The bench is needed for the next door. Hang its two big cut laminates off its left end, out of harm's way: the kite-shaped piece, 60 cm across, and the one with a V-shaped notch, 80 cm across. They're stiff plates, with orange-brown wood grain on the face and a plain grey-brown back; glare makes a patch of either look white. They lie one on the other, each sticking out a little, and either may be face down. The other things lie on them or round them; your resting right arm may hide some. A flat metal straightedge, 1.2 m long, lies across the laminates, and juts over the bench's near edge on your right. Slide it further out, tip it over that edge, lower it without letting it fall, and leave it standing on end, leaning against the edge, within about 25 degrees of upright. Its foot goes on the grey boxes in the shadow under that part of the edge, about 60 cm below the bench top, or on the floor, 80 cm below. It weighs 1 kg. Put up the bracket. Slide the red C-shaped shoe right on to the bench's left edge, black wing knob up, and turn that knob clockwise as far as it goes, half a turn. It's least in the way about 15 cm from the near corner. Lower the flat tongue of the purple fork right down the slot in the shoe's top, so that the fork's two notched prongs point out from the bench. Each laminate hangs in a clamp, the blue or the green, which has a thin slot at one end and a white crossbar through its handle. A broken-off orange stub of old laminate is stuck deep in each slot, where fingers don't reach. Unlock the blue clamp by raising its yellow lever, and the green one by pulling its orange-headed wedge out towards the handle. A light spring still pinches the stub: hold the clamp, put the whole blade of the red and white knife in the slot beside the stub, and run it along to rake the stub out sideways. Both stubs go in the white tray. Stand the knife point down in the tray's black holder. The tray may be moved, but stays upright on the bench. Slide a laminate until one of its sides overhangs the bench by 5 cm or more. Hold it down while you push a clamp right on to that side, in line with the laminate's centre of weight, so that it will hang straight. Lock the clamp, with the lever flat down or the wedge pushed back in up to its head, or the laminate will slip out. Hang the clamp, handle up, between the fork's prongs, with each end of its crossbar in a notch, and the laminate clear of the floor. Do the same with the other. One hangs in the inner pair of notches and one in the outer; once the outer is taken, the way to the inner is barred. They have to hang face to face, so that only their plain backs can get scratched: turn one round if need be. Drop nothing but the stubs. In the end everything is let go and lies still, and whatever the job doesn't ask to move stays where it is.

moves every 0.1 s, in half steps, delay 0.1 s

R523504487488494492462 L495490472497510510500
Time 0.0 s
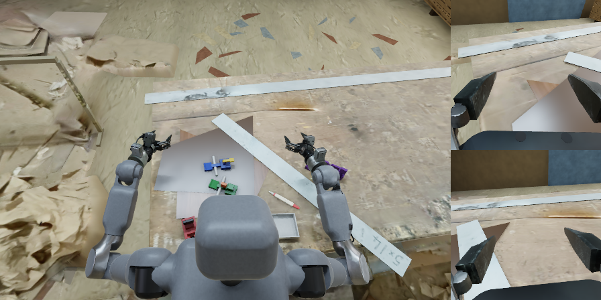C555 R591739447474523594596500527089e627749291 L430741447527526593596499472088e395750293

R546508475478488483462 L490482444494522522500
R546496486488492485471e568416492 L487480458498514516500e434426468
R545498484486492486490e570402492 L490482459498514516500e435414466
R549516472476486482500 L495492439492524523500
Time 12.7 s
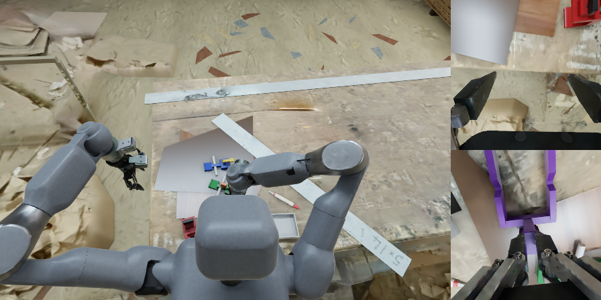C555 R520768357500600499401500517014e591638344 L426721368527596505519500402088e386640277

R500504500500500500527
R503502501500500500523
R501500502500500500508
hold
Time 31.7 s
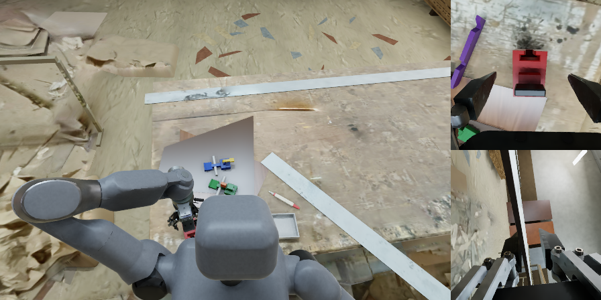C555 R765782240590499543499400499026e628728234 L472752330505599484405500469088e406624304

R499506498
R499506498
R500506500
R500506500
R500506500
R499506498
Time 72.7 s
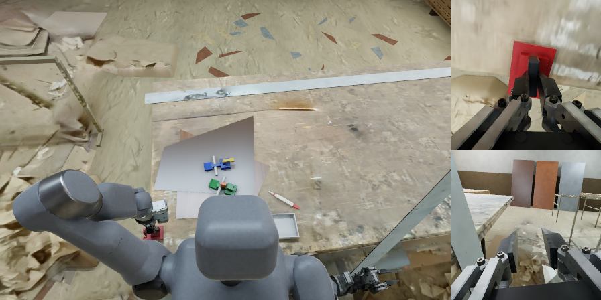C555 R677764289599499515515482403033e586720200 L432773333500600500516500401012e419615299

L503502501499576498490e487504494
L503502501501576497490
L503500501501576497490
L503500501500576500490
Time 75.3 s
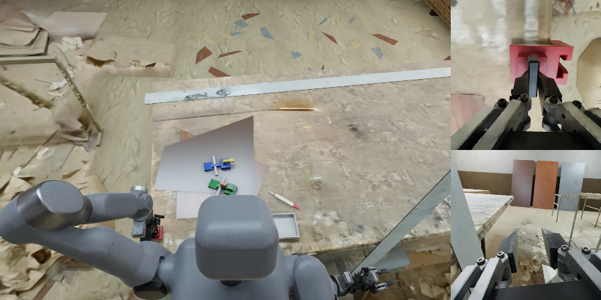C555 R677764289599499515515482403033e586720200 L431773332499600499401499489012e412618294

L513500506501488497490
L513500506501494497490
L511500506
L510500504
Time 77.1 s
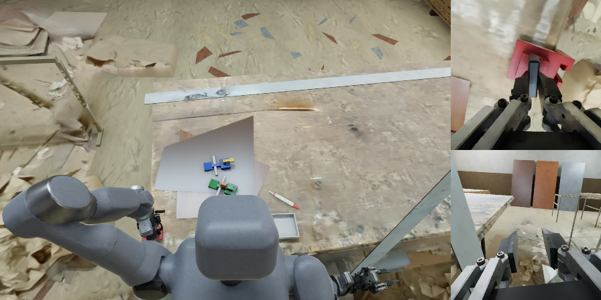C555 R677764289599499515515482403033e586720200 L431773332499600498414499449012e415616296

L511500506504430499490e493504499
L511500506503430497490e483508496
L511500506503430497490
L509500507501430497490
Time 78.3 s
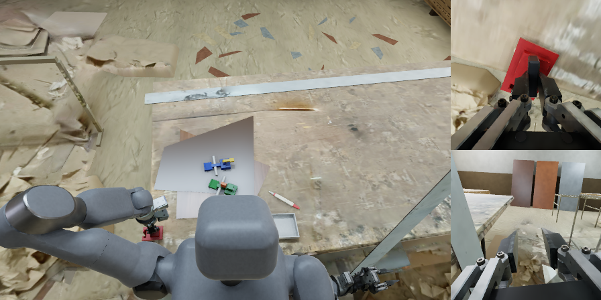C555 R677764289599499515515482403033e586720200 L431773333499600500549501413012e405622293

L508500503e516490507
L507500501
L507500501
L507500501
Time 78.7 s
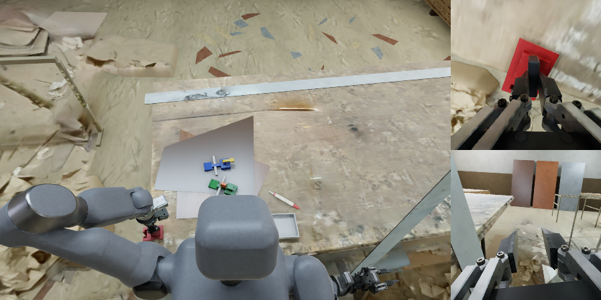C555 R677764289599499515515482403033e586720200 L431773333499600500549501413012e407621294

L507500501
L507500501
L507500501
L507500501
L507500501
L507500501
L507500501
L510500503501516497490
L512500502501530497490
L510500503501548497490e527484515
L510500503499564498490e527484515
L510500503499570498490
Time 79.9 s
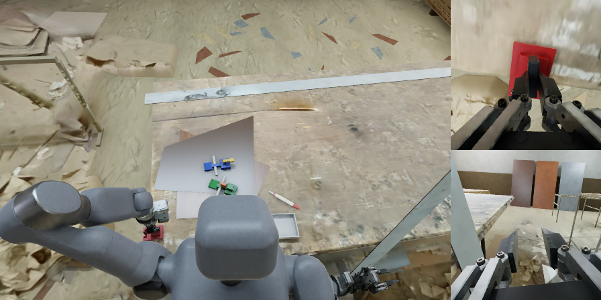C555 R677764289599499515515482403033e586720200 L432773333499600500517500401012e410619295

L510500503501570497490
L510500503500570496490
L510500503500570496490
L510500503501568497490
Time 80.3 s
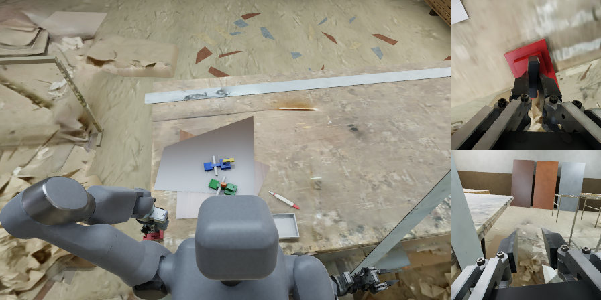C555 R677764289599499515515482403033e586720200 L432773333500600500464499407012e412618296

L510500503501568497490e490504496
L510500503499568498490e484508493
L510500504501568497490
L510500504500570496490
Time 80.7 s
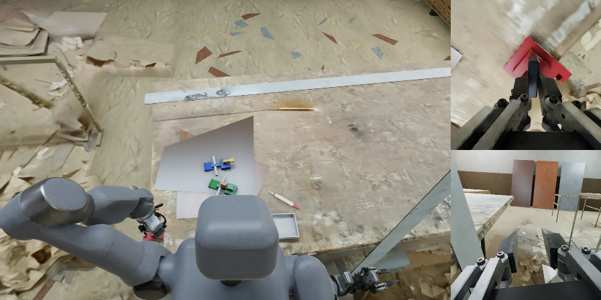C555 R677764289599499515515482403033e586720200 L432773333499600499423498437012e411618295

L510500504500568496490
L510500504500554496490
L510500504501542497490
L510500504501532497490
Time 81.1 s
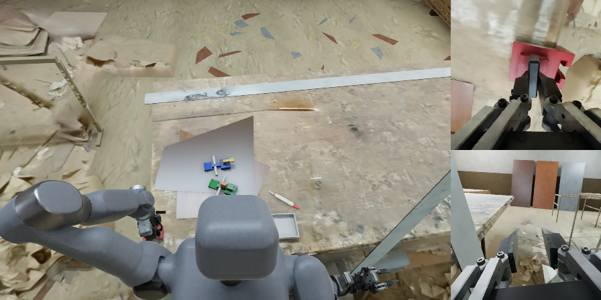C555 R677764289599499515515482403033e586720200 L432773333499600498403498474012e409619294

L512500504501526497490e478512489
L512500504500514496490e483510490
L512500504
L510500504
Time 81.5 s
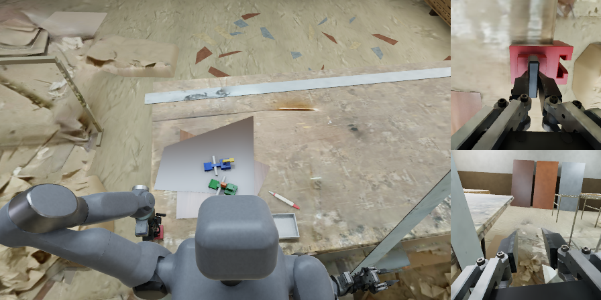C555 R677764289599499515515482403033e586720200 L432773333498600498401498486012e407621293

L510500504
L510500504
L510500504
L510500504
L510500504
L510500504
L510500504
L510500504
L510500504
L510500504
L506500504
L499500503
L501500502503498497529
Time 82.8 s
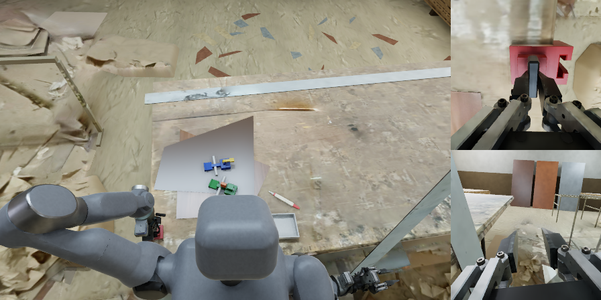C555 R677764289599499515515482403033e586720200 L432773333499600498401499486012e406621293

L501500504502498499529
L503500501500500500524
L500500500500500500509
hold
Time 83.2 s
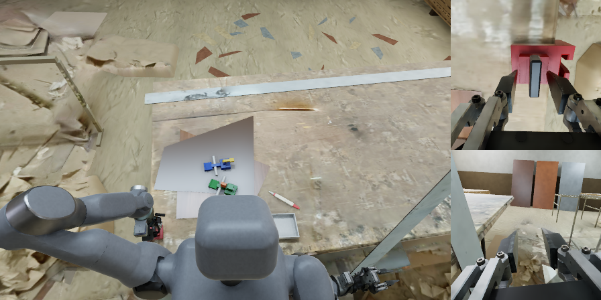C555 R677764289599499515515482403033e586720200 L432773333500600499401500485039e407621291

hold
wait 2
L507458501500502500507
L512418504502502499507
L535434518506504500505
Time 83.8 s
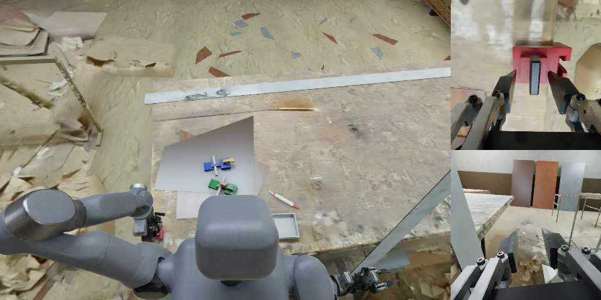C555 R677764289599499515515482403033e586720200 L433765332501600498401500486044e410618288

L559466524506506500500
L562484514503508501500e545476527
L562490514503510501500e547478533
L568492514503510501500
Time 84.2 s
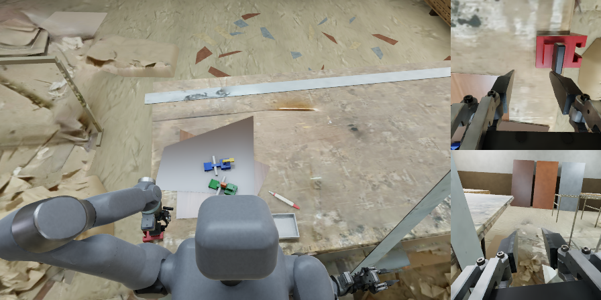C555 R677764289599499515515482403033e586720200 L445760337501600502401501489046e420612286

L571492515503510501500
L542496509501506502500
L543496511502506499500
L559492518502506499500e516498528
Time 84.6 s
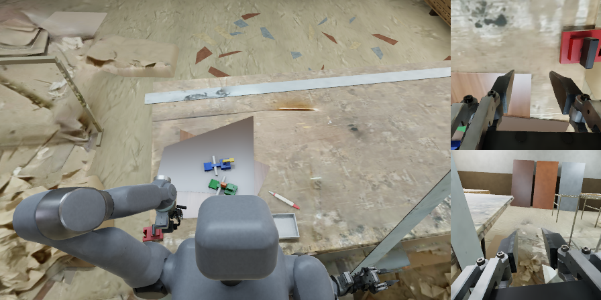C555 R677764289599499515515482403033e586720200 L456759339501600503400501493046e427610292

L571490521504508500500e519500536
L545494516504506500500
L544494513503508501500
L559492518503506501500
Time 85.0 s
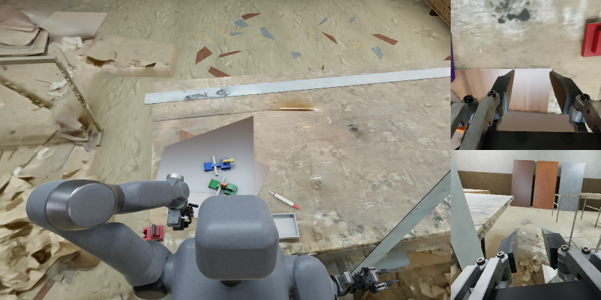C555 R677764289599499515515482403033e586720200 L467757341501600504400501497046e430610297

L572490523504508500500e511508543
L545494516502506499500e480516536
L550494512501506497500
L562492516502506499500
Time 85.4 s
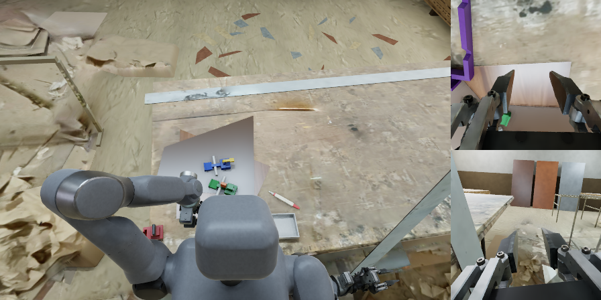C555 R677764289599499515515482403033e586720200 L477756344501600506400501501046e433610304

L573490522504510500500e517512547
L545494516504506500500e483520543
L552494512501506497500
L563492513501506497500
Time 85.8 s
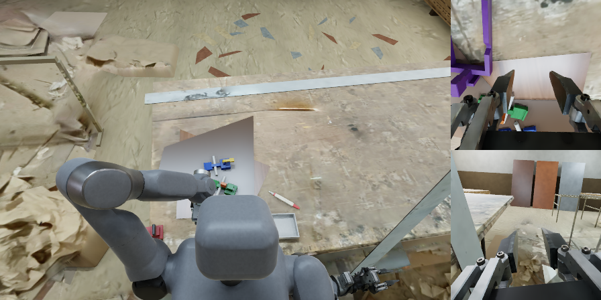C555 R677764289599499515515482403033e586720200 L488755347501600508400500506046e436612311

L575490522504508499500e521516548
L547494516e492524546
L552494512501504497500
L564492515504506499500
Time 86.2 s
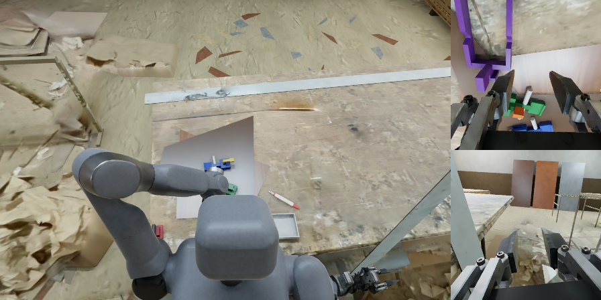C555 R677764289599499515515482403033e586720200 L499754350501600509400500509046e439615319

L570490519504508499500e519522548
L548492513e493532552
L544494508501502497500
L540494510502504499500
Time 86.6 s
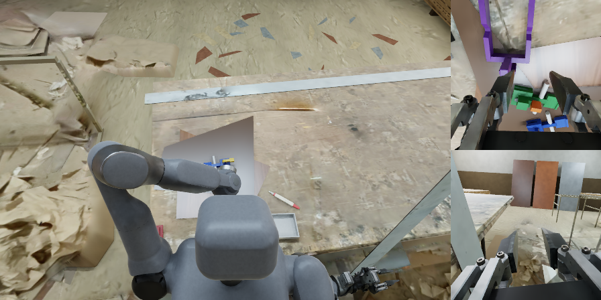C555 R677764289599499515515482403033e586720200 L509752352502599511401500513046e442619326

L538494509e502526538
L531496507e487534544
L529498503500502496500
L524496506
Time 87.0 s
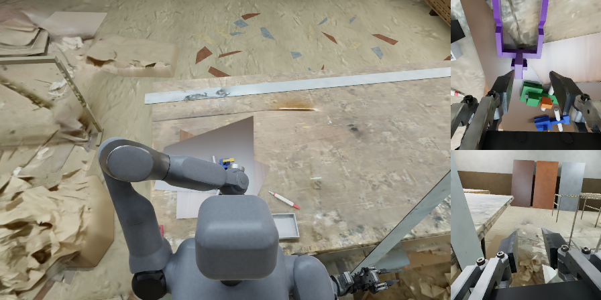C555 R677764289599499515515482403033e586720200 L515752354502599512401500515046e442623332

L519496505500502500500e494524528
L519496505e490530534
L522498502499502498500
L520496503
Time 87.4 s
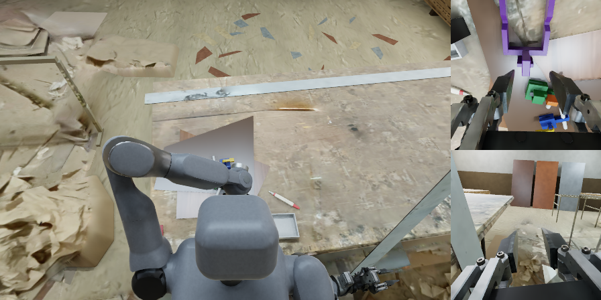C555 R677764289599499515515482403033e586720200 L518751355502599512401500516046e442626336

L512498504e495514515
L505498502e491514514
L504500500
L504498500
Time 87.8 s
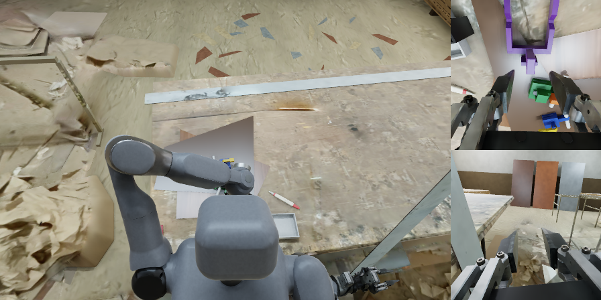C555 R677764289599499515515482403033e586720200 L519751355502599512401500516046e442628338

hold
hold
L504526509502500499490
L504546516502500499490
L497548510498500501493e499544541
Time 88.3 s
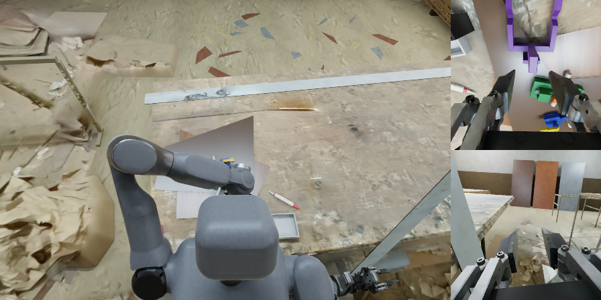C555 R677764289599499515515482403033e586720200 L520755357503599514401500517039e443630340

L499538507e489550543
L503534503
L503528503
L501518504
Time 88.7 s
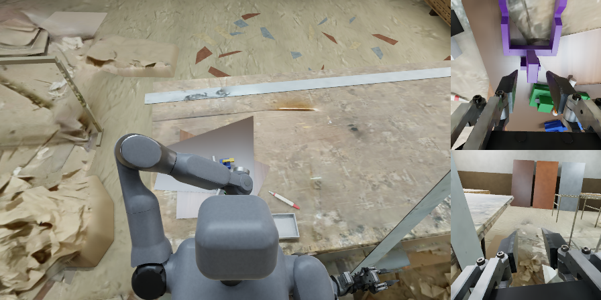C555 R677764289599499515515482403033e586720200 L520762358502599513401500517037e442638347

L501516502e484538526
L501516504e481546529
L506518498
L504514500
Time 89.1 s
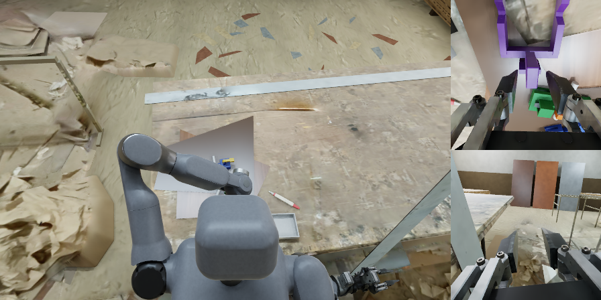C555 R677764289599499515515482403033e586720200 L519765358502599513401500517037e441644351

L503514501e490530517
L501514502e487536520
L504508499
hold
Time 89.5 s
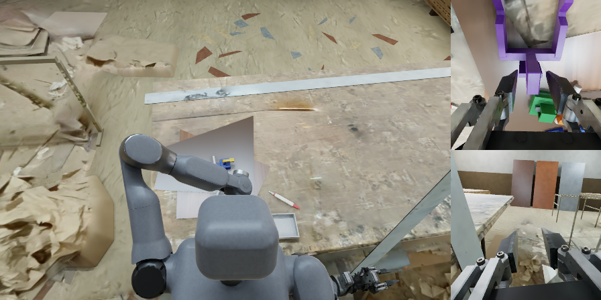C555 R677764289599499515515482403033e586720200 L520768358502599513401500517037e440648353

hold
hold
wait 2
L500500500500500500463
L500500500500500500463
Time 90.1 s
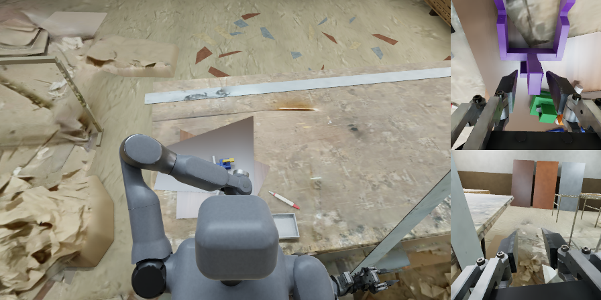C555 R677764289599499515515482403033e586720200 L520768359502599513401500517026e440648353

L500500500500500500474
L500500500500500500487
L498500501500498500487
L498500501500498500487
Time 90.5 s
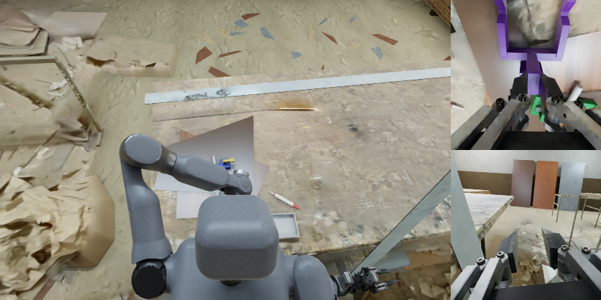C555 R677764289599499515515482403033e586720200 L520768359502599513401500516014e440648353

hold
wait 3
L499454498
L500408500
L500392506504506499490
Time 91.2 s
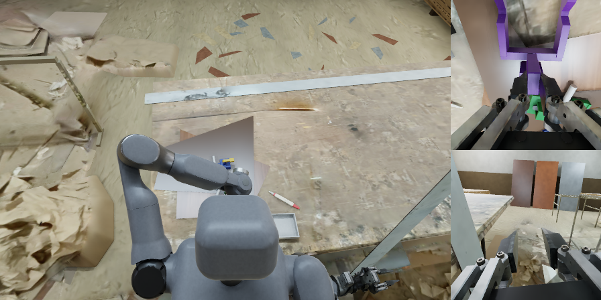C555 R677764289599499515515482403033e586720200 L519759358501599512401499515014e437645350

L490404508506510498490
L467432509508518499490
L447454506509526501490
L432478501510530503490
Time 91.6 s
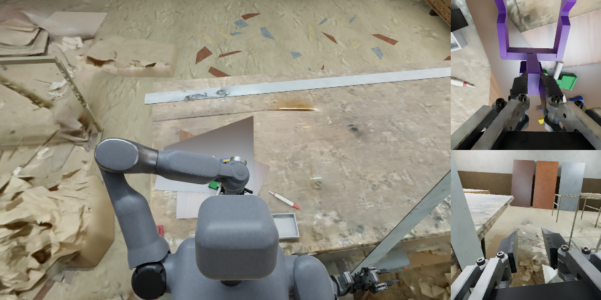C555 R677764289599499515515482403033e586720200 L512745360503599516404499527014e426640342

L430490502510530503490
L449498497506522504490e447502465
L447498497506522504490e443506460
L436496502508528503490
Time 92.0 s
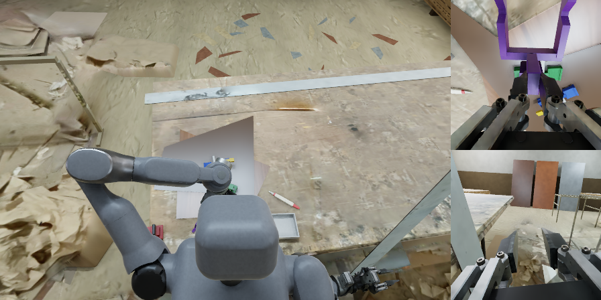C555 R677764289599499515515482403033e586720200 L500743361505598521411494545014e411642334

L447498497505522502490
L449500490503522501490
L438498490505526502490
L444500490503520501490
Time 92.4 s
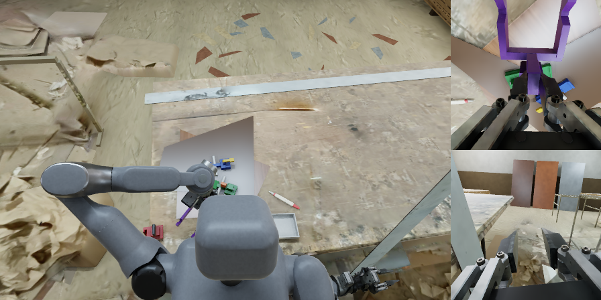C555 R677764289599499515515482403033e586720200 L487742362507597525420491559014e400643323

L448502482501522502490
L429498485501524504490e591300302
L409496487503522507490e573352316
L390496479501522508490e543410328
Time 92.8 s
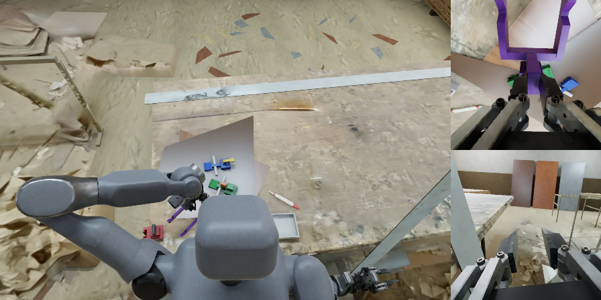C555 R677764289599499515515482403033e586720200 L481743360512596525430490571014e401630303

L391498470499522507490e511462356
L413500470497516503490e487498397
L432502471496514501490
L435504468494518502490
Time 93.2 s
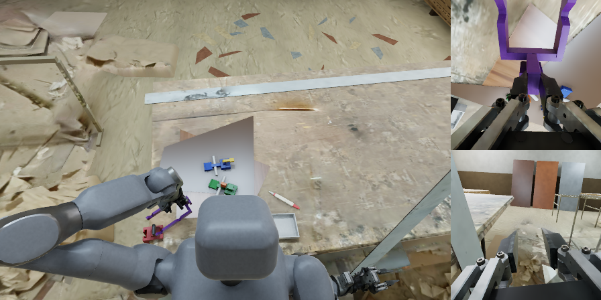C555 R677764289599499515515482403033e586720200 L463742354512597522442489581014e402623279

L437506465494518500490e485518429
L435504468496514500490e511498429
L432504465494514502490
L432504465494514502490
